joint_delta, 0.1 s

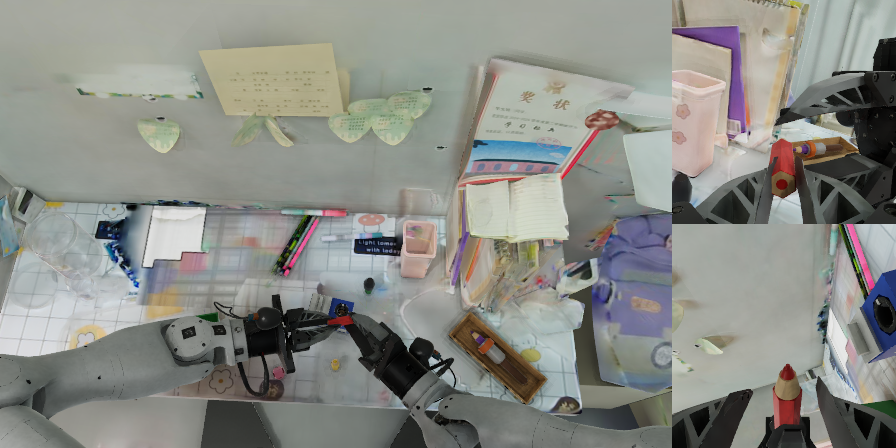R joints -41 -24 -22 -120 157 -16 38, 344 -39 172, 70 70 -11, -26 11 -96, 43. L joints 25 -31 25 -106 -70 -26 -19, 339 -9 174, 26 -95 -17, -93 -29 21, 14. Camera 66 -32 1227, 41 2 -91, 4 -100 -1

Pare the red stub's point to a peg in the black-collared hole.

R496529490485486508508501 L500500500500500500500486
